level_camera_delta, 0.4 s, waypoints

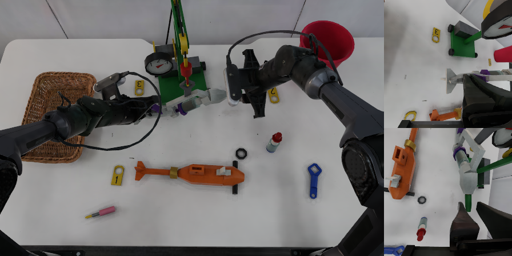R 109 678 423, -36 90 25, -14 -32 93, 33. L -139 720 396, 39 78 49, 86 -50 13, 6. Camera 853, -1 90 43, 100 2 0

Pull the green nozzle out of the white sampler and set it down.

R493519510501500500499 L500500500500500500494
